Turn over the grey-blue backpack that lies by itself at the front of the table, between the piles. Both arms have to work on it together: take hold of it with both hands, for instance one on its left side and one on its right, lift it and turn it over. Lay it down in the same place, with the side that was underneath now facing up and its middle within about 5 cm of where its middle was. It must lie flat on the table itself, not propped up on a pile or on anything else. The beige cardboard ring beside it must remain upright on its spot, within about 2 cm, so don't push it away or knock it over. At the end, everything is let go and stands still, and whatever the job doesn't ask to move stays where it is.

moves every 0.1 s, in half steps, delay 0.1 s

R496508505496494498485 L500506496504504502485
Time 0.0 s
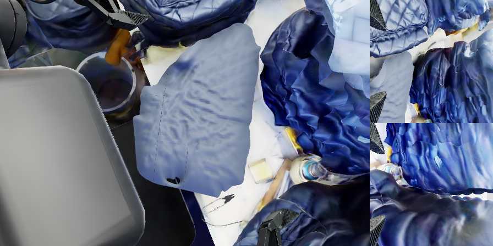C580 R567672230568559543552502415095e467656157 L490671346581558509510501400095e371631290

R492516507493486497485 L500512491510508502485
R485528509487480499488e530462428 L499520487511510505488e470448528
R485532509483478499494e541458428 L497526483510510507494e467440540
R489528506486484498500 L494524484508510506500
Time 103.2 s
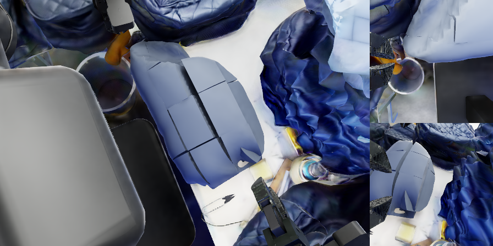C580 R546695253485567572559565452041e525615138 L459723351498599486406493466007e395603359

L495508498
L493510497
L495510498
L495508498
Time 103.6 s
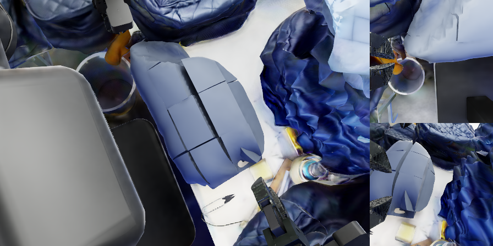C580 R546695253485567572559565452041e525615138 L458725352498599486406493466007e395603359

L495508498
L495508498
L495508498
L495508496
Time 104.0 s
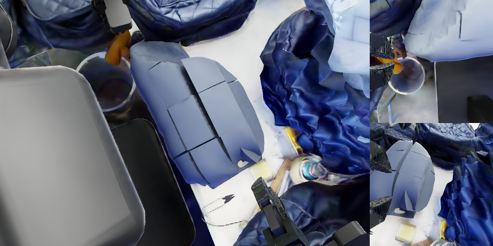C580 R546695253485567572559565452041e525615138 L457726353498599486406493466007e396603360

L497504497
L500500496
L500500496
L500500496
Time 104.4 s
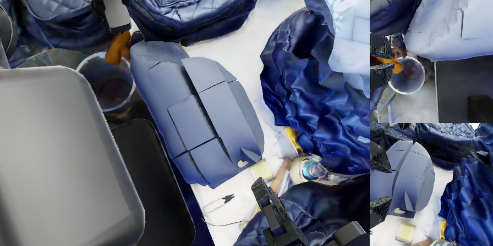C580 R546695253485567572559565452041e525615138 L457727352497599485406492466007e397603360

L500500496
L502498496
hold
L501504498
L501508498
L499510502
L499510502
L499510502
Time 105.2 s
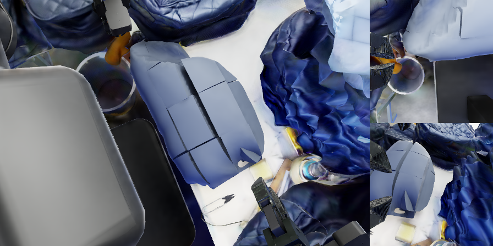C580 R546695253485567572559565452041e525615138 L457729352497599485406493467007e398603361

L497510501
L497510503
L498510504
L498510504
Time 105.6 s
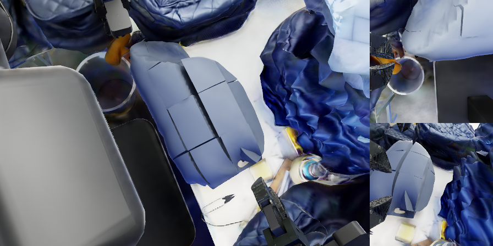C580 R546695253485567572559565452041e525615138 L457731352497599485406492467007e400603362

L498510504
L497512503
L498508504
L499506502
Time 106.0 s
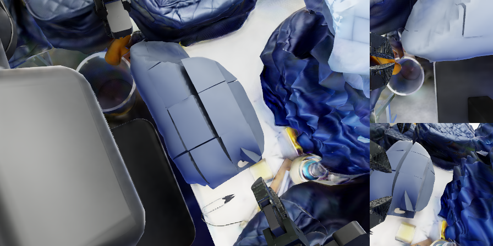C580 R546695253485567572559565452041e525615138 L457733352497599485406492467007e403603363

L500508500
L499510502
L497510501
L499510502
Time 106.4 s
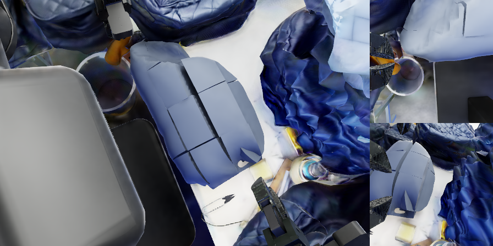C580 R546695253485567572559565452041e525615138 L457734352498599485406493467007e405602365

L499510502
L499510502
L497510501
L497510501
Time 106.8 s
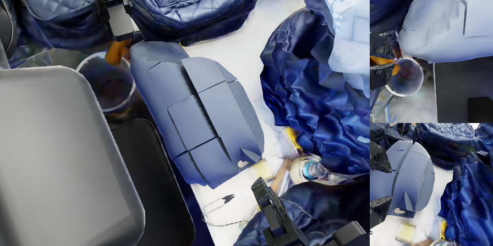C580 R546695253485567572559565452041e525615138 L458736351498599485406493467007e409602366

L497508501
L496508498
L498508495
L498506495
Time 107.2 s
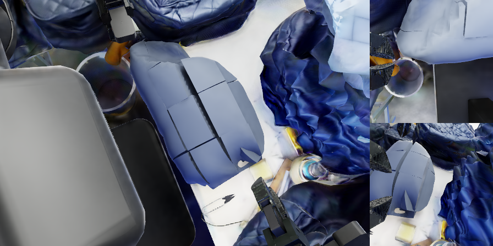C580 R546695253485567572559565452041e525615138 L459737351498599485406493467007e412601367

L498506495
L501506494
L501506494
L499506493
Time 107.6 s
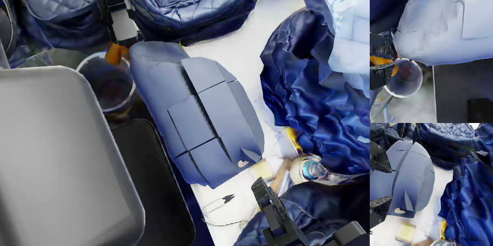C580 R546695253485567572559565452041e525615138 L459738350498599485406493466007e415601368

L499504493
L500502491
L503502488
L503502488
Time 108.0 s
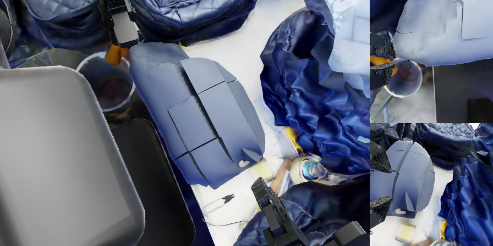C580 R546695253485567572559565452041e525615138 L460739348497599485406492466007e418601369

L505500489
L505500489
L508500488
L504500491
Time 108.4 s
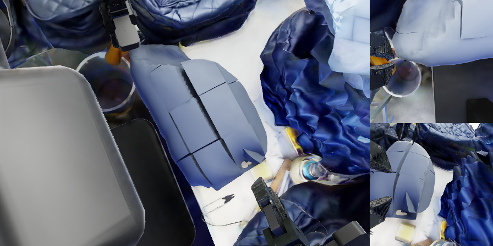C580 R546695253485567572559565452041e525615138 L460739347497599485406492466007e420601370

L504500491
L504500491
L506498487
L506498487
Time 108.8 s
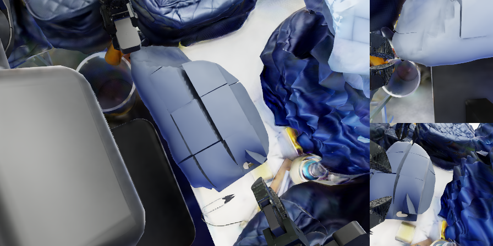C580 R546695253485567572559565452041e525615138 L461739345497599485406492466007e422601370

L506500487
L507500490
L505500489
L504500491
